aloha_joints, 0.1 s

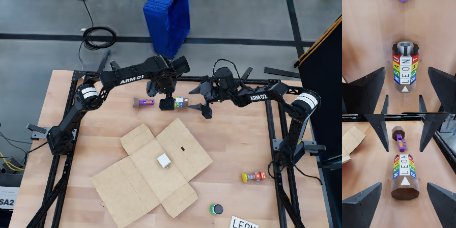R joints -42 112 49 26 -38 -24, 237 -68 57, 0 88 -47, 100 -1 -1, 62. L joints 31 134 119 -64 7 -149, 239 18 72, -1 -21 -98, 100 -1 0, 59. Camera -224 7 992, 38 1 -92, 5 -100 1
[0.545, 2.333, 2.080, -1.117, 0.118, -2.606, 0.74, -0.741, 1.951, 0.858, 0.459, -0.669, -0.415, 0.78]

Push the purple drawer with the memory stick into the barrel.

[0.578, 2.203, 1.858, -1.043, 0.122, -2.540, 0.75, -0.742, 1.951, 0.858, 0.461, -0.669, -0.411, 0.78]
